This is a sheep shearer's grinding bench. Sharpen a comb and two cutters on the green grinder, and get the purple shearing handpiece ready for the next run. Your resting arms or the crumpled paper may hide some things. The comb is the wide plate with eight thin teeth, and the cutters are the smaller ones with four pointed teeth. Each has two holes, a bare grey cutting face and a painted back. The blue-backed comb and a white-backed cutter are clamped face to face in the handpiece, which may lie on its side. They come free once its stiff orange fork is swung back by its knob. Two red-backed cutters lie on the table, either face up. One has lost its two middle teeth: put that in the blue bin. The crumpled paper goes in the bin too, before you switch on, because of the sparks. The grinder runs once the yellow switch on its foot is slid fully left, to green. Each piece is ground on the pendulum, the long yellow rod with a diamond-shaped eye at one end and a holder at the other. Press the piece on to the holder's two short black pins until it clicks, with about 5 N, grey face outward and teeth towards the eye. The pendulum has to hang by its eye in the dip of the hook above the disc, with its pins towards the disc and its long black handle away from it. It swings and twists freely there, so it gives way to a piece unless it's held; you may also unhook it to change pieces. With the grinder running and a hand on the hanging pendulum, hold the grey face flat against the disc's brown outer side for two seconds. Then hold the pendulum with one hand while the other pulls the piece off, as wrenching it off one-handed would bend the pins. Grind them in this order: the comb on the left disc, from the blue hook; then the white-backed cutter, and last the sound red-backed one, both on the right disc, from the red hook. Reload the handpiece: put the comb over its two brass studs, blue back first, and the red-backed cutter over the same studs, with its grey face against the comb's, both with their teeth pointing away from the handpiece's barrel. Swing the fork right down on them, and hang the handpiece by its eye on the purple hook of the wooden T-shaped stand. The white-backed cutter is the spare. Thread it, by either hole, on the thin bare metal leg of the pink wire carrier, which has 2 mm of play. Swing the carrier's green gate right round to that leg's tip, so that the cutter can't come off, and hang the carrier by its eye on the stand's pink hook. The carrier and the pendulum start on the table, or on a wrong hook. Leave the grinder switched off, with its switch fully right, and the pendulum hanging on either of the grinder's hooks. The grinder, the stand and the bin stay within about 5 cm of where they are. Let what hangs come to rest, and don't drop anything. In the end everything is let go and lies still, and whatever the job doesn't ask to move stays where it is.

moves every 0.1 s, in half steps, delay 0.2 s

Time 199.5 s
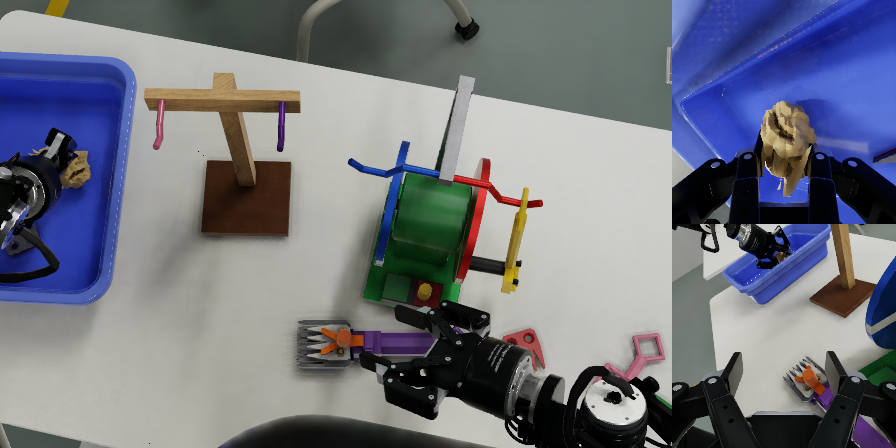C569 R509721300416537539552539575075e596663232 L406747365501582557545448573034e413653286

hold
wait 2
L500500500500500500525
L500500500500500500525
L500500500500500500521
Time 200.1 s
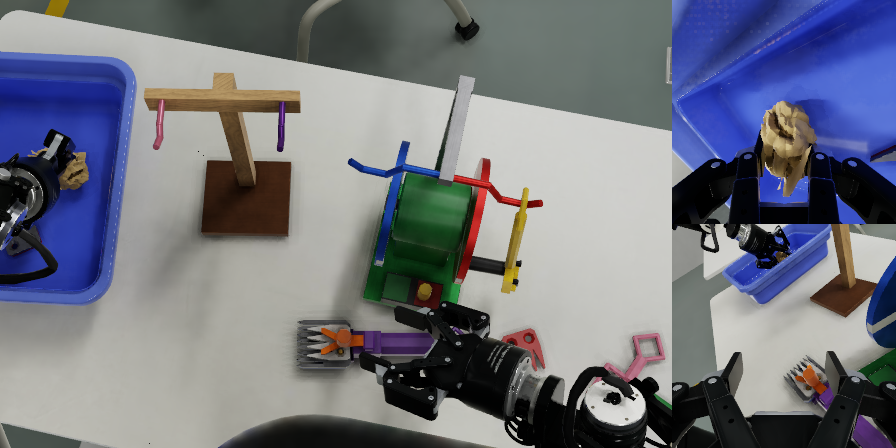C569 R509721299416537539552540575075e597663232 L406747365501582557545449573035e413653285

L500500500500500500505
hold
hold
hold
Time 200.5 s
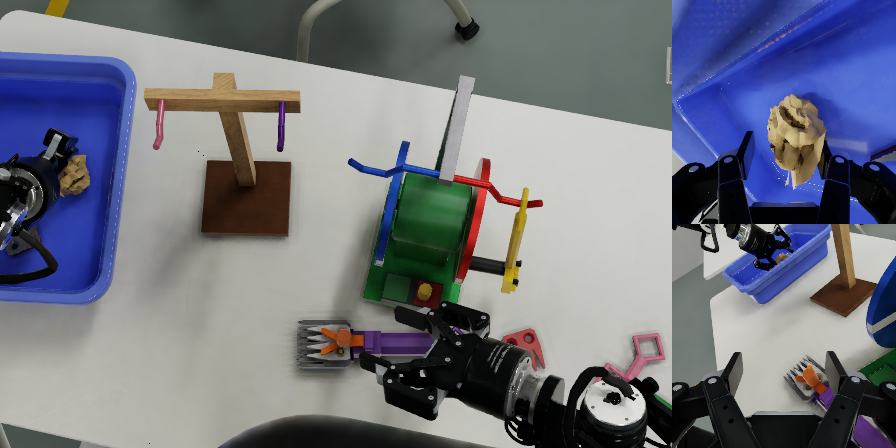C569 R509721299416537539552540575075e597663232 L406747365501582557545449573057e413653285

L500486500
R502500500 L500474500
R504502497 L499446504
R505502495 L499424506
R507502493 L509414504501498496500
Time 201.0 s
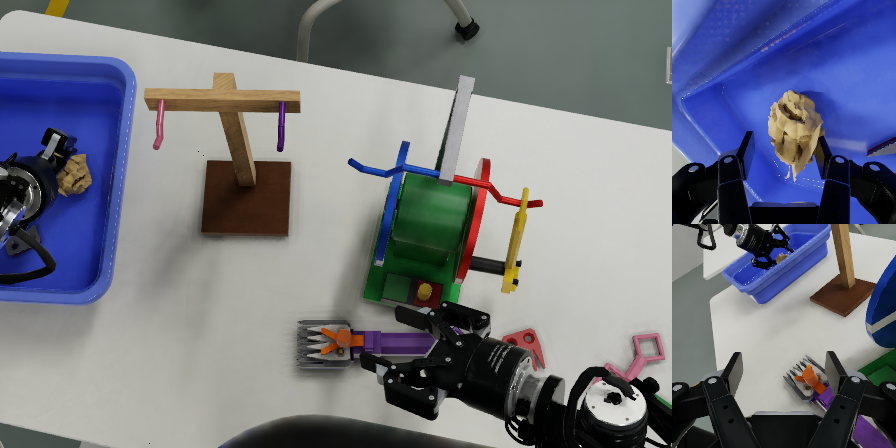C569 R510721300416537540553540575075e597663232 L406744364501583556546450573057e409649285

R508502490 L518414500499498494500
R508502488 L549432490496496491500
R508504488 L568448482493492485500
R508504488 L599470466488492480500
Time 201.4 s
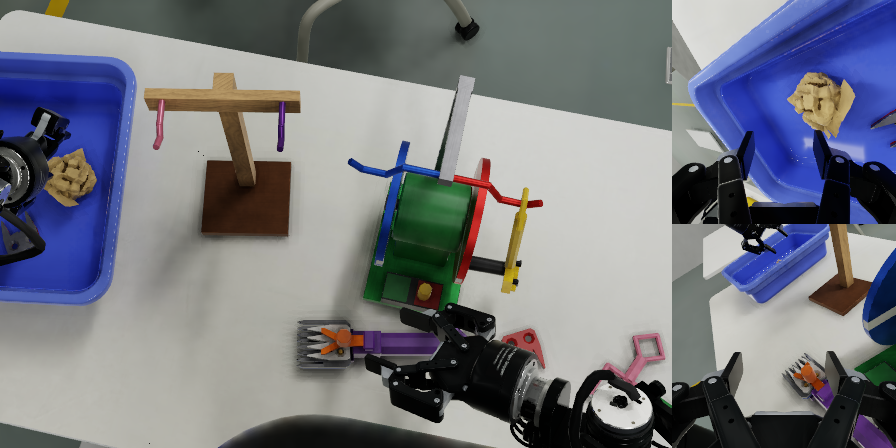C569 R511721299416537540553539575075e598663231 L409730363502584555543450575057e401638283

R508504488e509490502 L610480459485492478500
R508504488500498498500e511490504 L623500451481492475500
R511502494 L620514447479492476500
R511500494 L624528438479492478500
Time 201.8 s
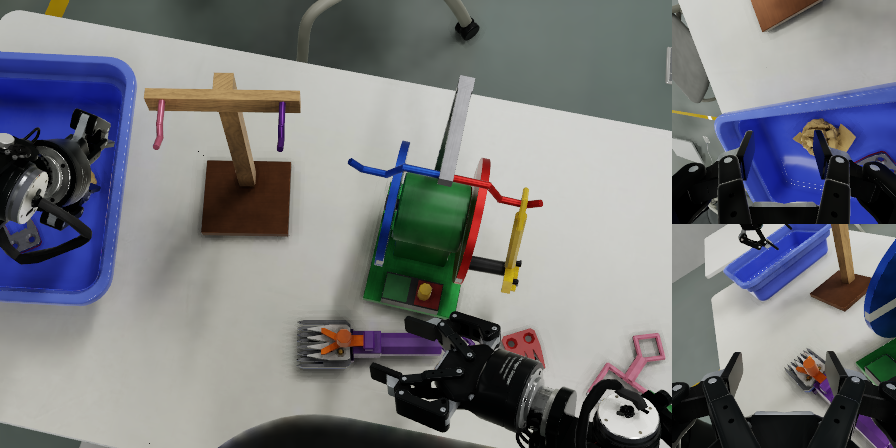C569 R512722296416537539552540575075e599662230 L428725355510588546531453583057e400634282

R511502492 L622534435479492478500
R510504490 L622532428477494476500
R510504488 L620524429475494478500e531520524
R510504488 L622514426475496478500e536516525
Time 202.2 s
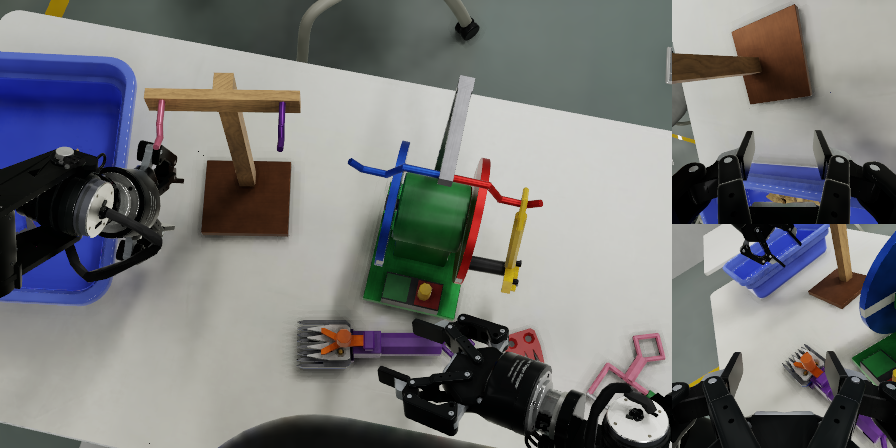C569 R515722296416537539553539576075e600660230 L450731343521592534518462591057e404639285

R510504488500498500500 L625504434479496478500
R510504488 L625500432479496476500
R510504488 L623502424475496477500
R512506487e509488504 L619502423473496479500e544528518
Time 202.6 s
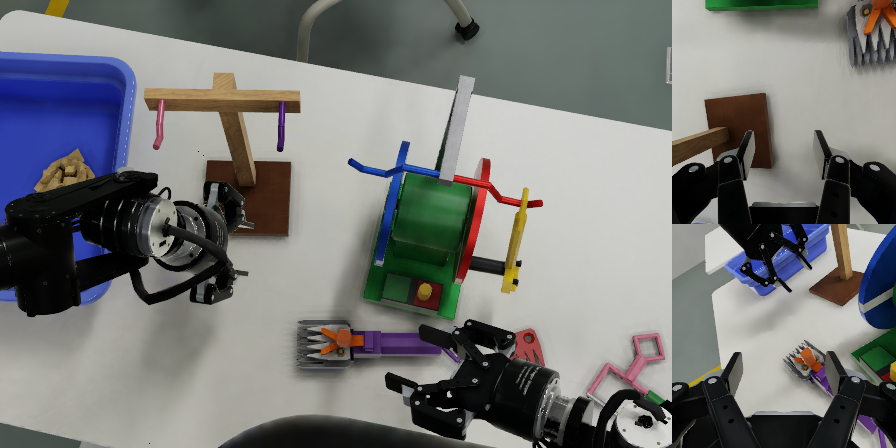C569 R516722294416537539552539576075e602660229 L473734329534592520509476597057e410644289

R510504488e509488504 L621500421475496478500e551526518
R513502493502498498500 L613504434480496484500
R511500494 L608512437481496486500
R508502490 L590528451485496489500
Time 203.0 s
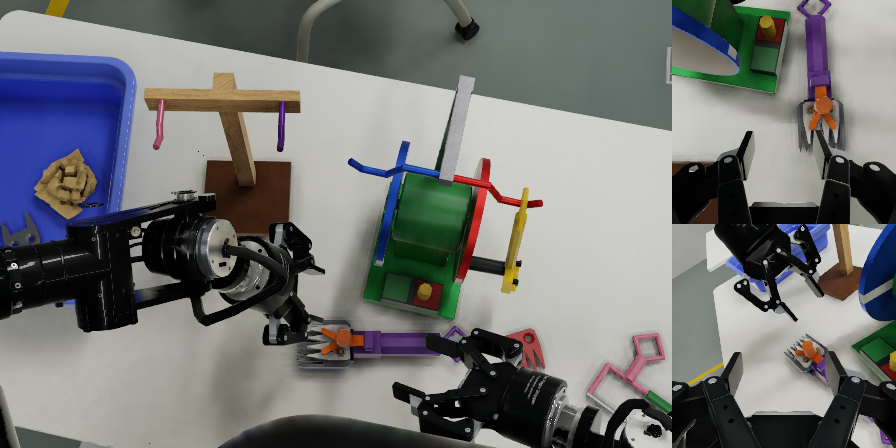C569 R519723292416537539552539576075e603658229 L496735314546589506502493600057e418650291

R506502491 L574538463489498494500
R504502491 L551542478493498497500e552522504
R504502491 L534540485e542514504
R503502493 L518528500
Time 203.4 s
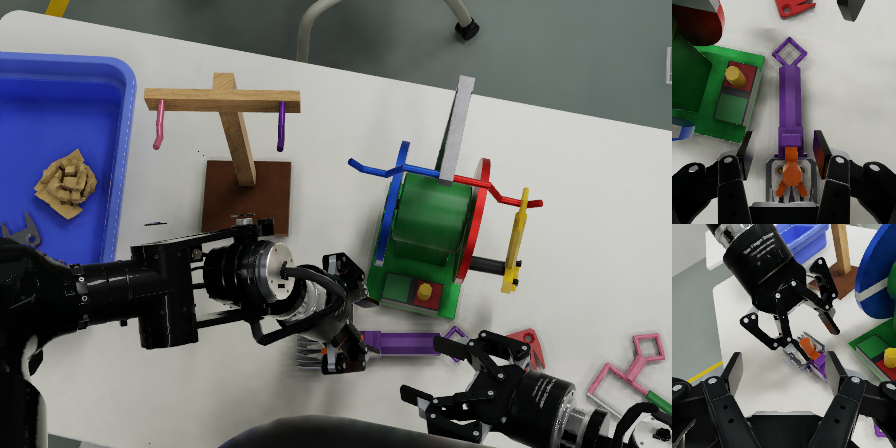C569 R520723291416537539552538576075e604657228 L511741306551586499499502600057e429658291

R501502494 L515518501
R499502496e504494507 L510508498
R499502496e504494507 L505502497
L504500497
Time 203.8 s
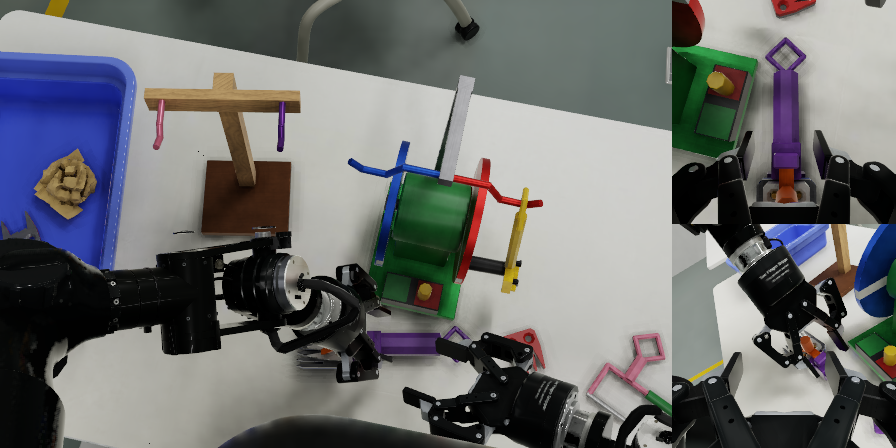C569 R521723290416537538552539576075e604657228 L514747305551586499499502600057e434660291

hold
R501502496
hold
hold
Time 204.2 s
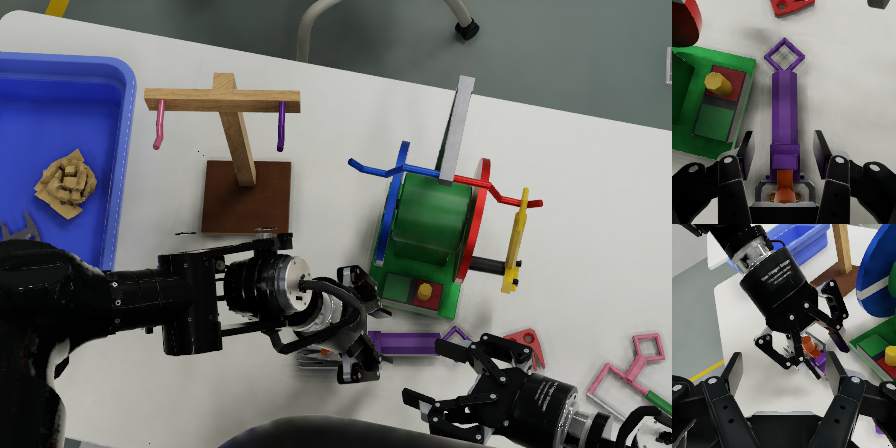C569 R521723290416537538552538577075e605656228 L515747305551586499499502600057e434661291

hold
hold
hold
hold
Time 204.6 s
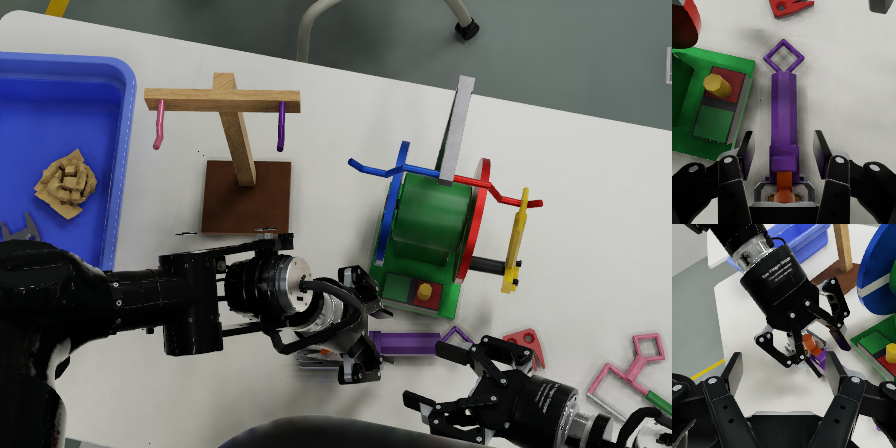C569 R521723290415538538552538577075e605656228 L515747305551586499499502600057e435661291

L506516501498500498491
L512534500498500498491
L512536498500500500494
L511530496
L508520498
L505514497
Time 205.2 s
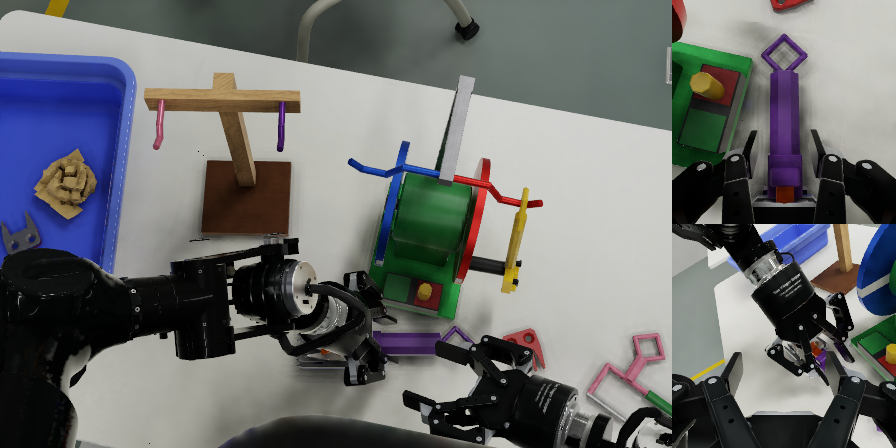C569 R521723290415537538552538577075e605656228 L517752305552585498499502600049e438663290

L504506497
hold
hold
hold
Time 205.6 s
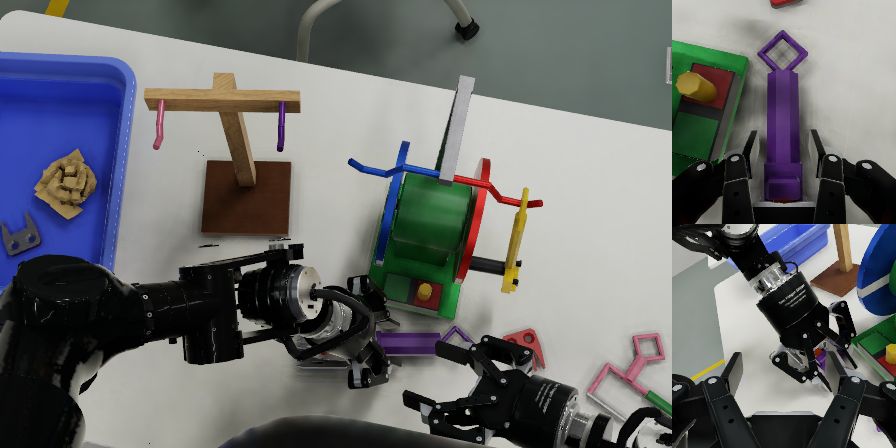C569 R521723290415537538552538577075e605656228 L518755305552585498499503600049e440664289

L500500500500500500460
L500500500500500500460
L500500500500500500464
L500500500500500500471
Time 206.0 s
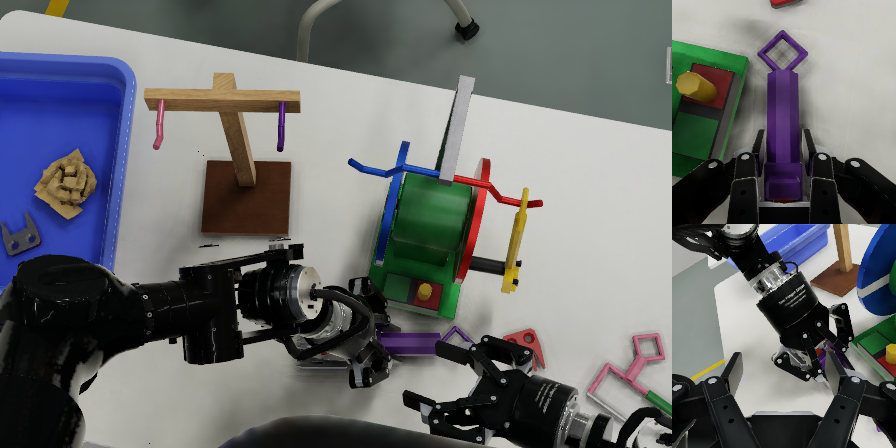C569 R521723290415537538552538577075e605656228 L518755305552585498499503600033e440664289

L500500500500500500471
L500500500500500500471
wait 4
L500482500
L500464500
L499440504502502500490
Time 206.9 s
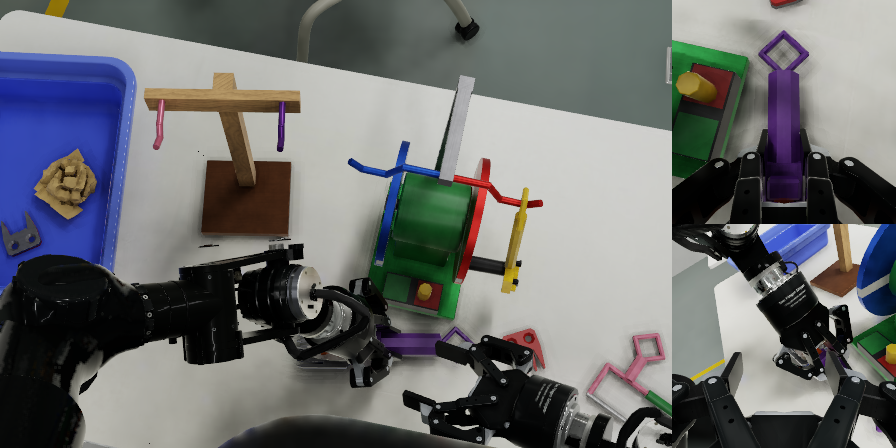C569 R521723290415537538552538577075e605656228 L518754304552585498499503600030e440664289

L495428507502504500490
L482438502504514497490
L469452496507524496490
L449476492510536500490e470446524
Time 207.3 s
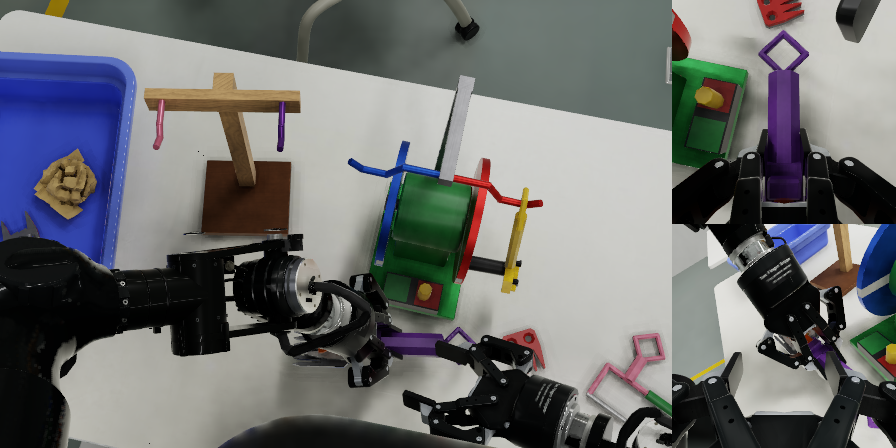C569 R521723290415537538552538577075e605656228 L517744303552585496503503600030e435659292

L443490491510542498490e477446525
L429500492512552500490
L420504488512558500490
L414506487510560500490
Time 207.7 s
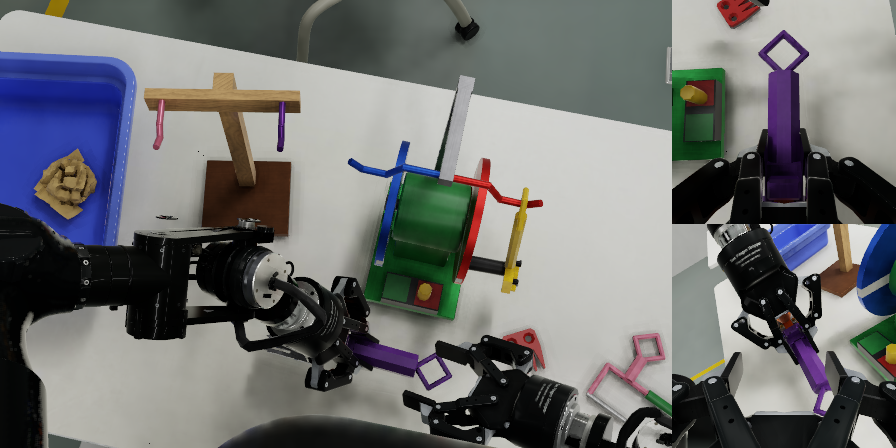C569 R521723290415537538552538577075e605656228 L507741299551585486531498595030e429650296

L412504487510560500490
L410500490508562500490e504452520
L410498490504562501490e513452522
L416490501507562503490
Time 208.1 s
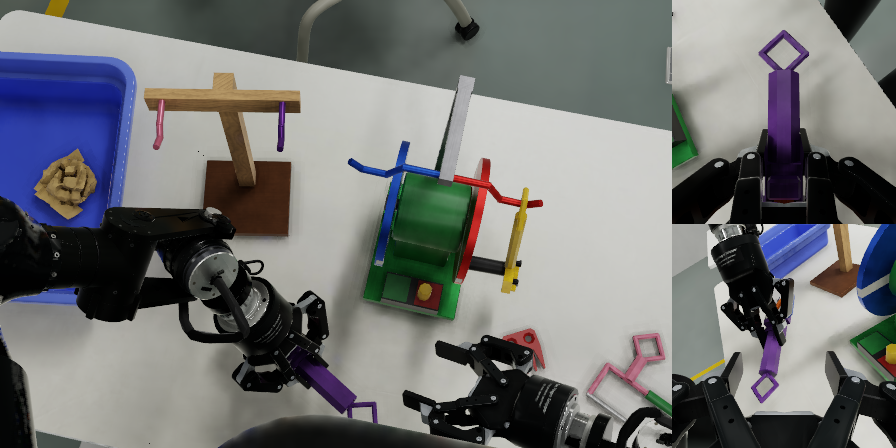C569 R521723290415537538552538577075e605656228 L490742293541586469570492571030e426644298

L420486498505562503490
L418486496499562506490
L418486498498560509490e536466517
L435492501498554509490e547472519
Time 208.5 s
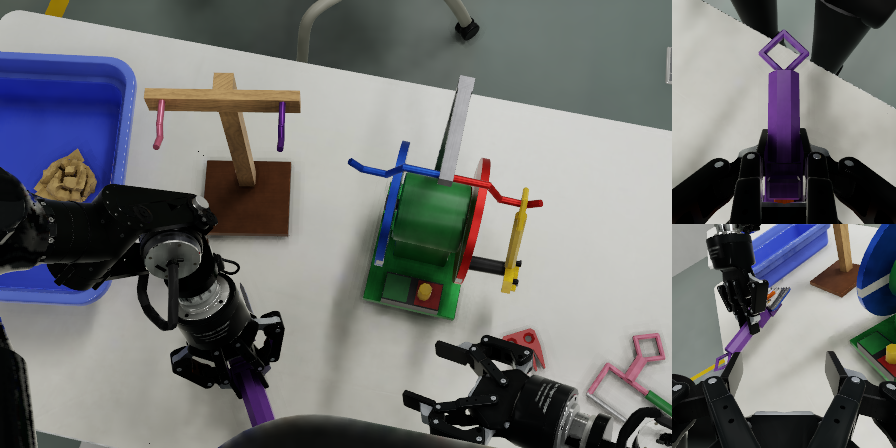C569 R521723290415537538552538577075e605656228 L472741290521587455595493531030e428637301

L450494504500548508490
L464514503499538506490
L467530498497532507490
L483542497496518503490e538534498
